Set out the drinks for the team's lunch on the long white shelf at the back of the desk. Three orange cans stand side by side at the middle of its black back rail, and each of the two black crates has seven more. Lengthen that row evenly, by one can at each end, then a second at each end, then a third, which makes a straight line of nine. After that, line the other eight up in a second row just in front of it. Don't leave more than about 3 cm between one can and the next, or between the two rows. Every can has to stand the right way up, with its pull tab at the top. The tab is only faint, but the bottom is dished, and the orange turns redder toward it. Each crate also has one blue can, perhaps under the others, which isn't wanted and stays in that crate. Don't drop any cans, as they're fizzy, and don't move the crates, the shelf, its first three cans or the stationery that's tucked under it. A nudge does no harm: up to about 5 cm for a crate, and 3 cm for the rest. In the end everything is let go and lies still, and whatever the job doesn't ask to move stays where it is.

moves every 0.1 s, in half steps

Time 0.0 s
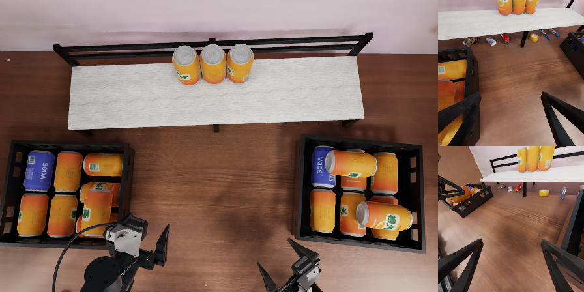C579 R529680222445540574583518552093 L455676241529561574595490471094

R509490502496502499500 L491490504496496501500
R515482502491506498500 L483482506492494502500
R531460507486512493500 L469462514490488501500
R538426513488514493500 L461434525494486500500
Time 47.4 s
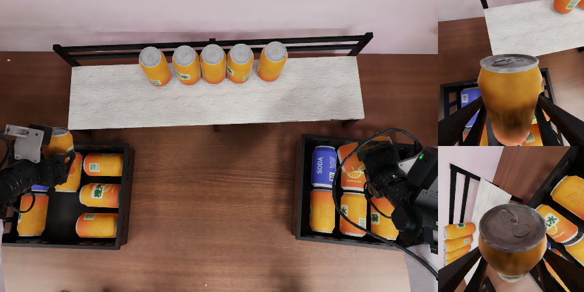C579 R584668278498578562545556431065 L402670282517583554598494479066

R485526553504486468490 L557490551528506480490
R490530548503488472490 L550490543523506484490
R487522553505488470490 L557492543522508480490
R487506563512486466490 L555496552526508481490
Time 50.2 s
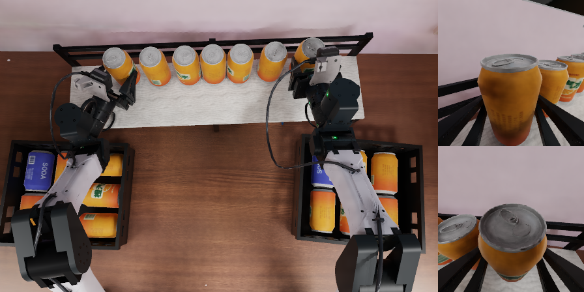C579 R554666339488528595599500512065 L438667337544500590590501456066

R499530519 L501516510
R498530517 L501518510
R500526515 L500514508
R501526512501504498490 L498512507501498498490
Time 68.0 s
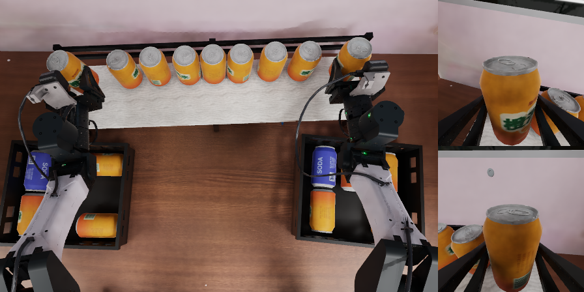C579 R576658334497507600600498503065 L412657329489508599598484512066

R469526549524490504490 L526514543522530538490
R478532541517492504490 L526524545518526530490
R483542531509494504490 L523526540514522523490
R485538522505496505490 L515520525510514516490
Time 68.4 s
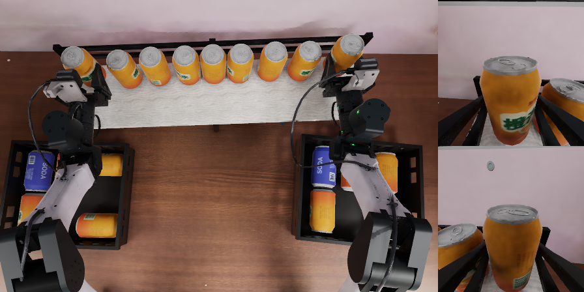C579 R575663339496500600600498504065 L415663335500502600600496500066

R488534516503496503490 L510524516506510509490
R488524511505498503490 L505518513506506507490
R488516509505498503490 L505514511507504504490
R490516509505498503490 L503514510507504502490
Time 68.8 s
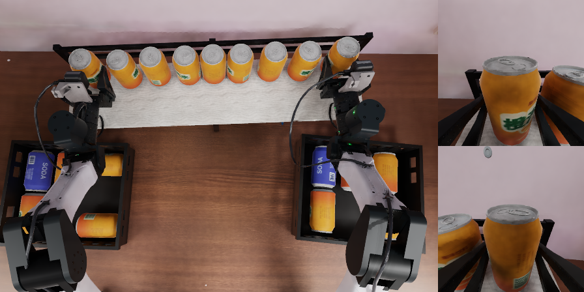C579 R576667340496501600600498504065 L416668336502502600600498498066

R490516509 L503512510505504503490
R490514509505498503490 L504506509505504503490
R492516508 L504502507507502502490
R494514508503498503490 L503504505507502502490
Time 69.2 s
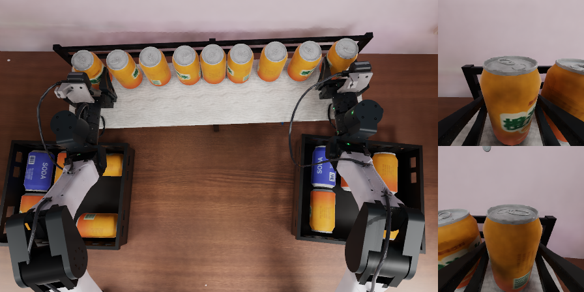C579 R576670341496502600600499504065 L416670337503503600600499497066

R495518505 L503510505504502501490
R497518505503500503490 L503512505
R497516505 L503508503
R497512505 L503504503
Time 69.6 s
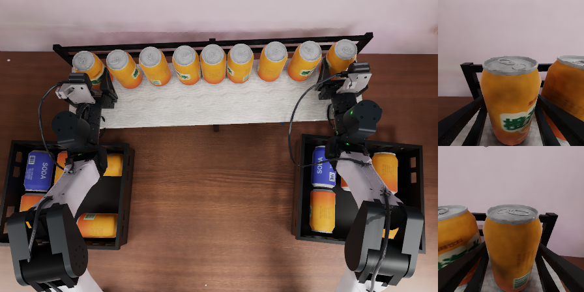C579 R576671341496503600600499504065 L416671337503503600600499497066

R497510505 L503504503
R497508505 L503504503
R497508505 L505504503
R497508503 L503504503
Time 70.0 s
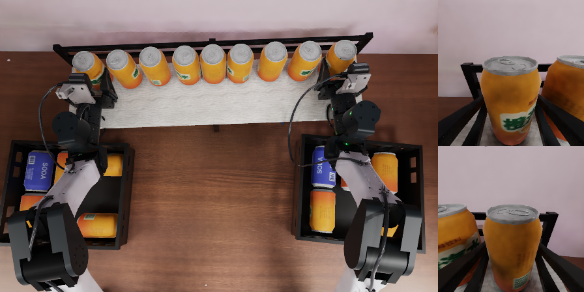C579 R576672341496501600600499504065 L416671337503502600600499497066

R497504503 L505504503
R496502501 L505504503
R496502501 L504504501
R496502501 L502504501
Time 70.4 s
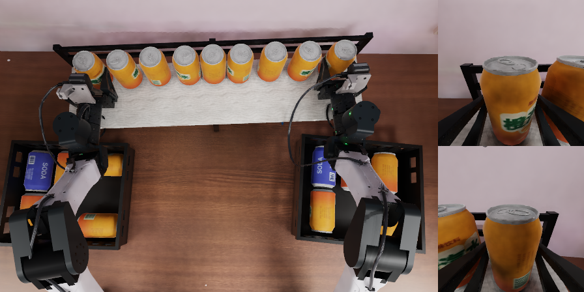C579 R576672341496500600600500504065 L416671337503501600600499497066

L502504501
R496502501 L502504501
L502504499
L502504499
L502504499
L502504499
L502504499
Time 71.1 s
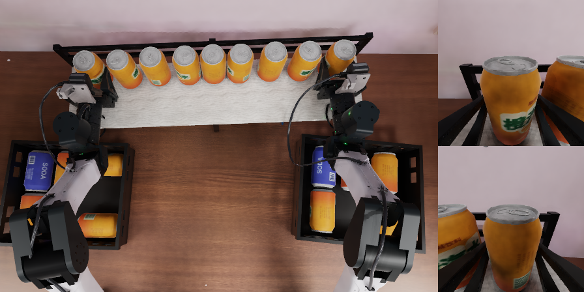C579 R575672341496500600600500504065 L416671337503501600600499497066

L502504499
L502504499
L502504499
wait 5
L500504500498500501514
R502504499 L500504500498500501509
L500502500498500501508
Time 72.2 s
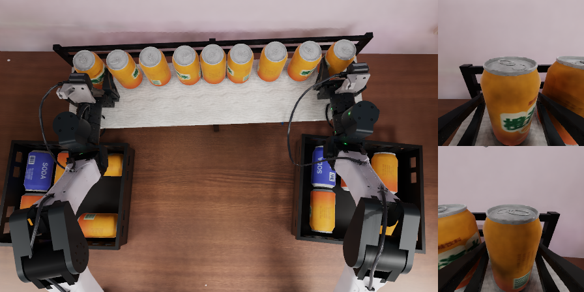C579 R575672341496500600600500504065 L416671337503501600600499497075

R500504500 L499504498
R500504500500500500514 L498498486500500500500
R500504500500500500509 L497490474
R500504500500500500507 L496488443
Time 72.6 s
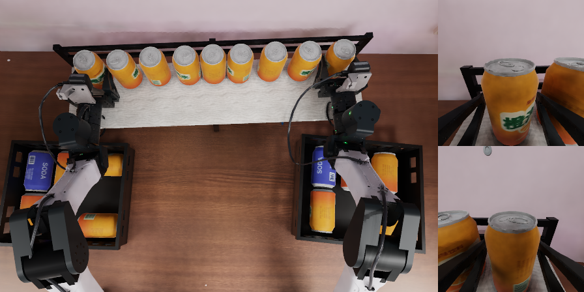C579 R575669342496497600600499504075 L416670337504499600600500496075

R501522496494500500500 L489488418
R502518485494500500500 L486470405499500504500
R504510474 L483464401500502506500
R503510472 L489472424498502507500
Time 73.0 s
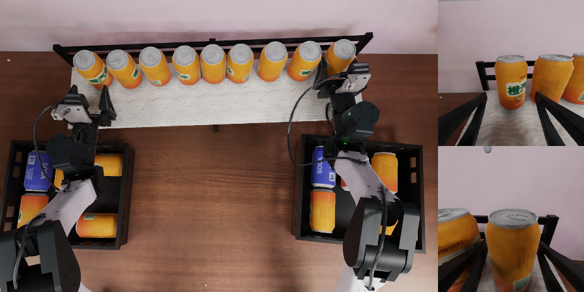C579 R575672341496499600600500504074 L415669323505501600600501495075

R508496450 L495492431488510511500
R513472432 L498510430479514516500
R516462419499500498500 L498514430475522523500
R520458416496502499500 L502502437479526530500
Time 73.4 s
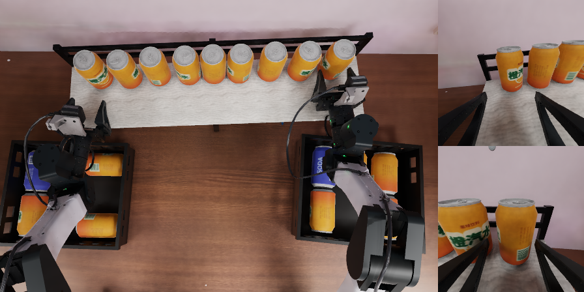C579 R574672332496502600600500504074 L414671315511515598599507488075

R528472425485502500500 L505488447482530536500
R532486434477504500500 L506478453487534538500
R536480454473504499505 L505470457490534540500
R538462470475506498505 L501458465494534541500
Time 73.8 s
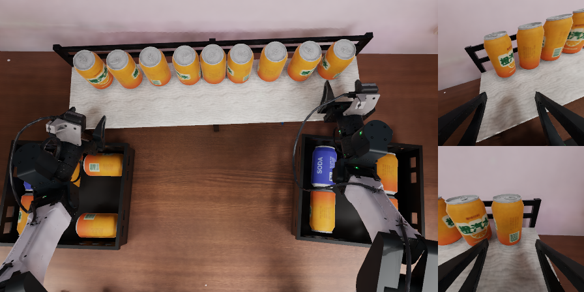C579 R578673324498518598600503501077 L415674308523533592594518470075

R540458477474506496500 L501452465496536542500
R543448483476508496500 L501456463496536542500
R545446474476508494500 L500464461495536543500
R545448466476510494500 L500470461495536543500
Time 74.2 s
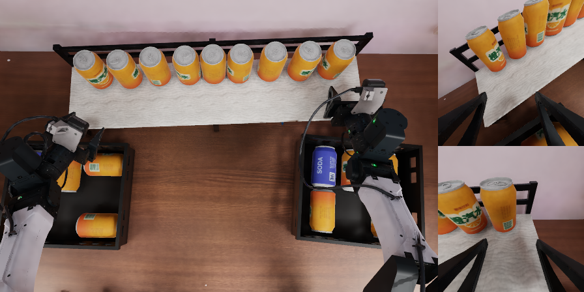C579 R581675320500542591600505498078 L416673301532549581583527451075

R546452453473510492500 L496470462495536543500
R544456445473510492500 L492472463495534543500
R541458436471508493500 L489480464493534543500
R540458432471508493500 L485488465491534544500
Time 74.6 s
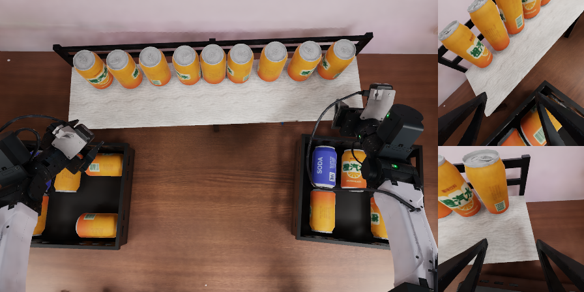C579 R585676310502563577600504494078 L417674295537564567567532433075

R538458430471506493500 L483500465488534542500
R537460428474506494500 L481514466484534541500
R537464426472504495500 L485524465479534540500
R536466425470504495500 L489526464479534540500
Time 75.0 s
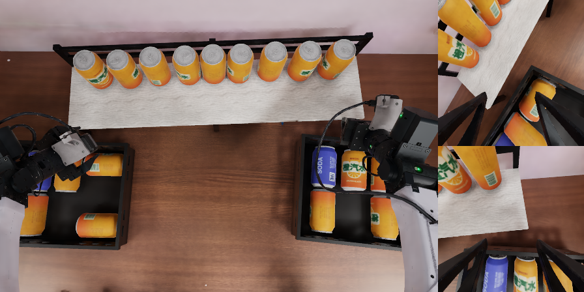C579 R587677299503578562600503491078 L416674289536575555550534420075

R535470427470504495500 L495522464479536540500
R535476427470504495500 L499516465479538539500
R534486425468504496500 L502518467479540539500
R534498425464504497500 L499520465477540539500
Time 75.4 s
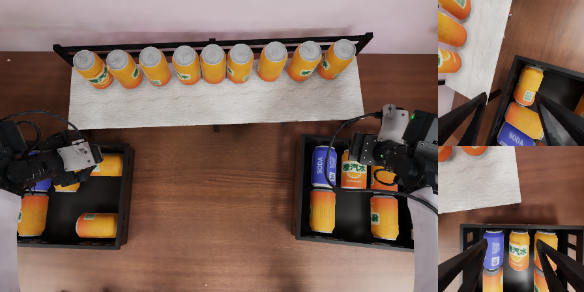C579 R590677284503592539599502488078 L417675282530588536526529408075

R531510428464504497500 L492522461477536537500
R527520437467502498500 L490522461478534535500
R523526455473502499500 L489518472484524527500
R520534464479500499500 L492530477487518520500
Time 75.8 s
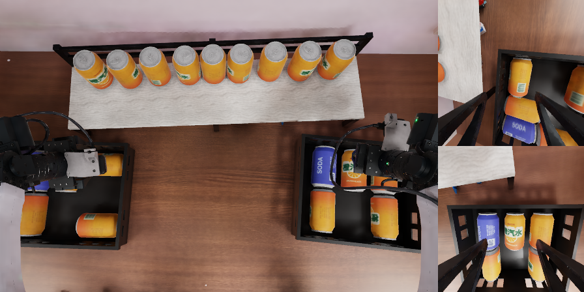C579 R592679276503597524599500487078 L416677278522594525508524403075

R517534469484500500500 L496540478486514516500
R514536465482500501500 L502548475483512513500
R511540462480502503500 L505550472482510511500
R508544469482502503500 L506550474486506508500
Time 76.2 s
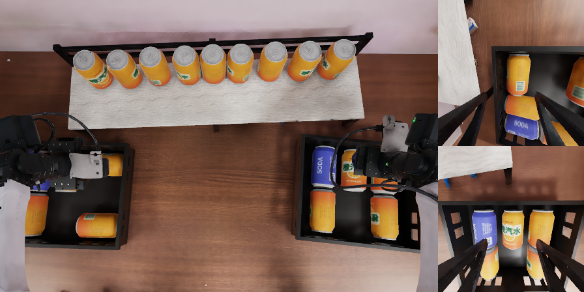C579 R593681274504598519599498487078 L415680278516596522500522402075

R508542473486502504500 L507548478487504505500
R508542473488502503500 L507546478488502503500
R506546474488500503500 L507546480488502501500
R506546476488500503500 L509546477487502499500
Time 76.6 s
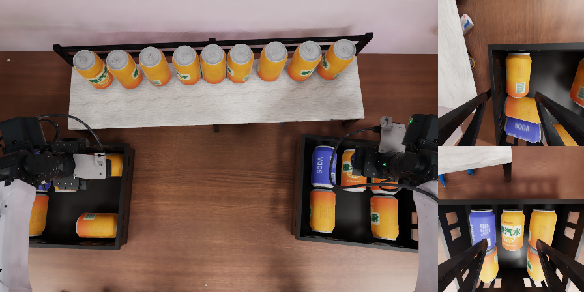C579 R593683274504598518599498487078 L415683278515596522499522403075

R506544476488500503500 L509544479487502499500
R506538476488502503500 L509538477487502499500
R506534474488502503500 L509532477487500499500
R506530474490502503500 L509530477487500499500
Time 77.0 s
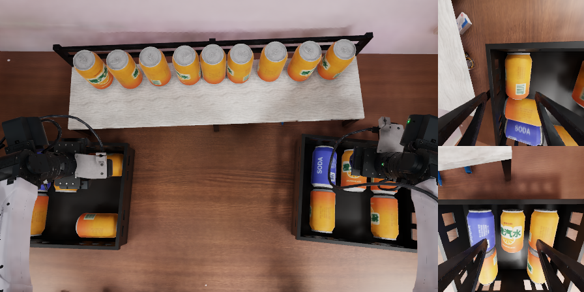C579 R593685274504598518599498487078 L415684278515597521498522402075

R504530476490500503500 L509530477488500501500
R504528474491500504500 L509528477488500501500
R504526476491502504500 L508528475487500499500
R505520480492500502500 L505522480489500499500
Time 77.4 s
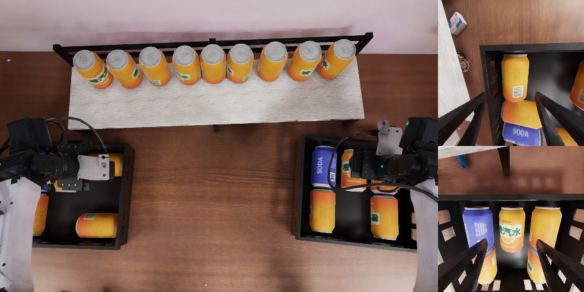C579 R594687272504599515599498487078 L416687277515597519498519402075

R503512489 L503514487494500500500
R500508494 L502508491
R499506496 L503502495
R499504496
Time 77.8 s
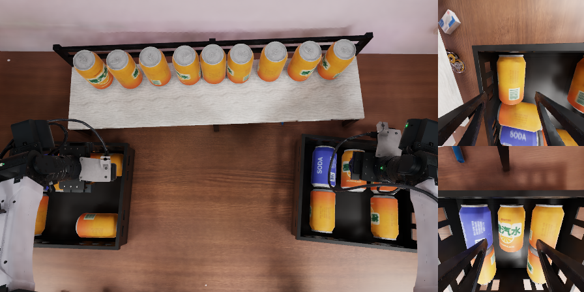C579 R594689271503599514599498487078 L416688275515598517497517402075

hold
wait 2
R500512500499502502500 L504508499498500501500
R498524501 L506520500
R499542504 L511538501497500503500
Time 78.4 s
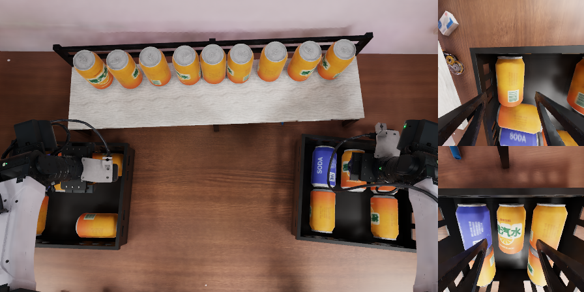C579 R594691271503599513599499487078 L417690275515598516496517401075

R498552507499502502500 L512554505
R498560509 L510564506
R497564511 L510568506
R497554511 L506560507
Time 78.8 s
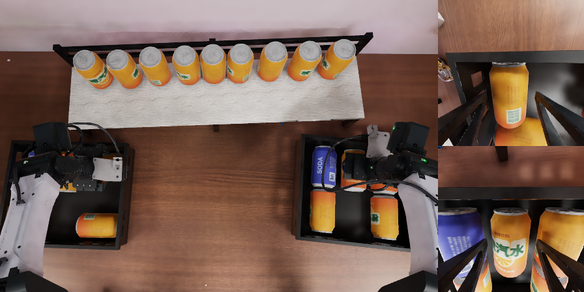C579 R594702272503599512599499487078 L419700277514598516496516401075

R496546509 L506550507
R498526509 L502532506
R498512507 L500518506500498500500
R497502505 L499510504
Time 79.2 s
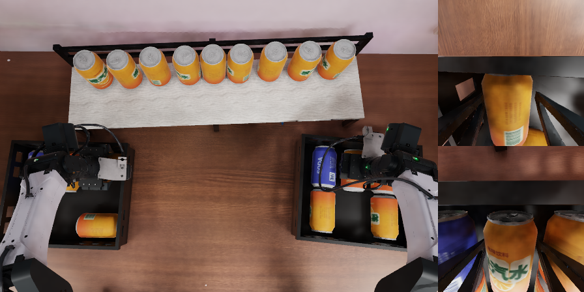C579 R595707273502599511599499487078 L420704277514598515496516401075

R498500507 L499506504
R497500505 L501506502
R497500505 L501506502
R497500505 L501506502
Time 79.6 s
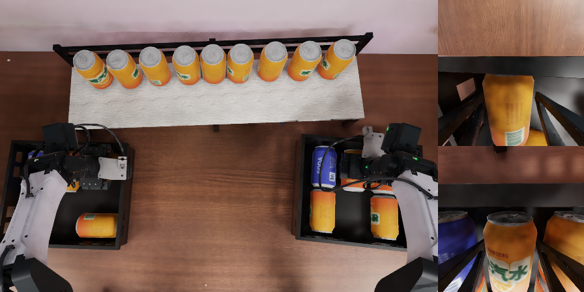C579 R595707273503599512599499487078 L420704278514598515496516401075

R497500503 L500506500
R497500503502502501460 L500504500500498500460
R497500503502502501460 L500502500500500500460
R498498501500500500460 L499502498500500500460
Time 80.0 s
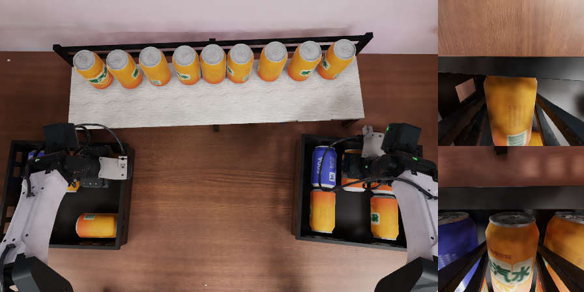C579 R594707273502599513599500487065 L420705278513598516497516401065

R498498501500500500460 L499502498500500500460
R498498501502500499460 L499502498500500500460
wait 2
R499480502 L498482499
R499460504 L494464500502500501490
R502432506506500498490 L488434503
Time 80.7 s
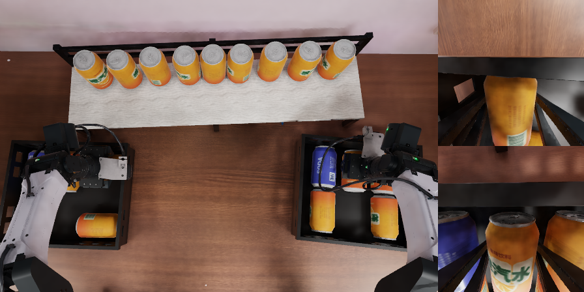C579 R594707272501599510599500487065 L420705276514598513497514401066

R504402514509500496490 L483406505509498502490
R506384523515500494490 L478388518516498504490
R510372532519500493490 L477374533524500504490
R511384534521500493490 L478384535526500504490
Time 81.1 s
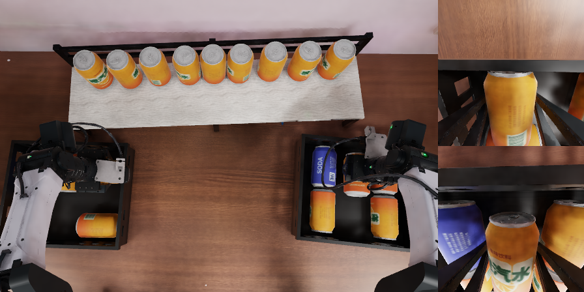C579 R593701270499600504599501487065 L420699273515599506497507400066

R510398532521500493490 L481402532526500504490
R509414529521500493490 L482422527522500505490
R507422527521500493490 L484430525521500503490
R507424527521500493490 L483430529522500505490
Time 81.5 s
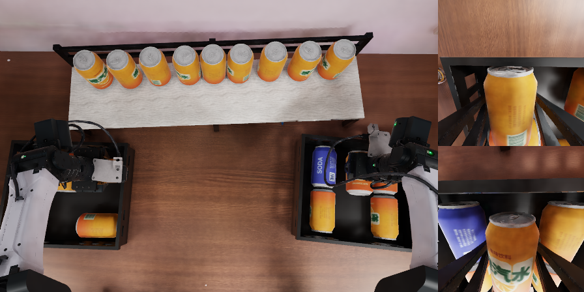C579 R593698270499600504599501487065 L420696273515599506497507400066

R507426525521500493490 L483430529524500504490
R507426525521500493490 L483430529524500504490
R508432523519500493490 L483432529522500505490
R504450515513500495490 L486438524519502503490
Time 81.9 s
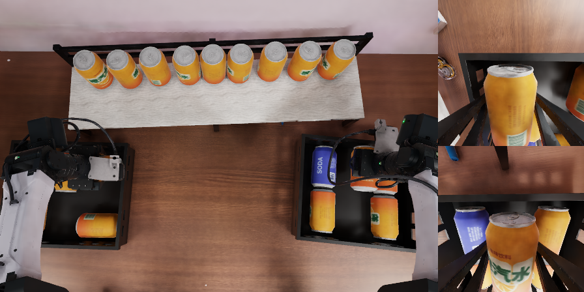C579 R594692273501599511599500487065 L419693275514599510497511401066

R502476508505500497490 L492458517515502500490
L497484505
R499508498
R499508498 L506506498
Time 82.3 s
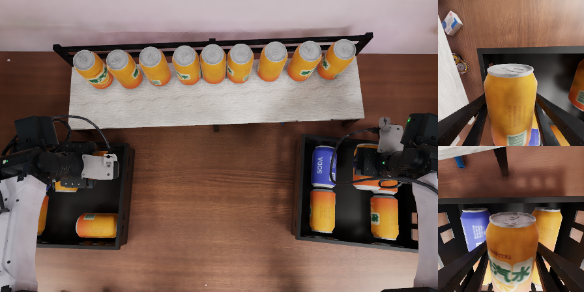C579 R595688273502599514599499486065 L417687277512598517496517402066

R499506498 L506504498
R500506500 L504506499
R499506498 L504506499
R502506499 L502506499
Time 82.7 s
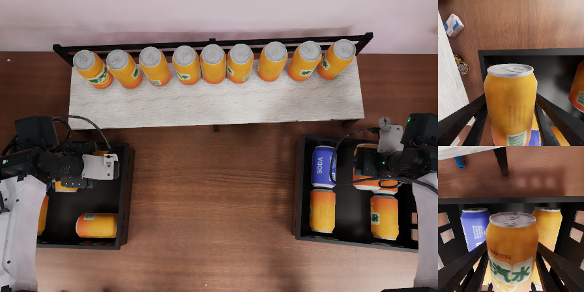C579 R595688273502599514599499486065 L418687277513598517496518402066

R501506498 L501506498
R499506498 L501506498
R500506500 L499506498
R499506498 L499506498
R499506498 L499506498
R500506500 L499506498
R500506500 L499504498
R500506500 L501504498
R499506498 L499504498
R499506498 L499504498
R497496513508500500490 L504494509501496496490
R494484526514500498490 L509484518502494491490
R484472543524498498490 L517466543508488483490
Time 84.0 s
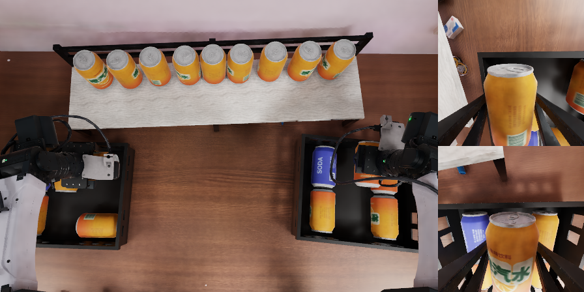C579 R595688275504599516599499486065 L419687276515598515497516401066

R470460553531496498490 L521450567515484478490
R471464541525496500490 L518458555513486480490
R467460533523496502490 L527458555515486478490
R472452536528496503490 L532458560514486476490
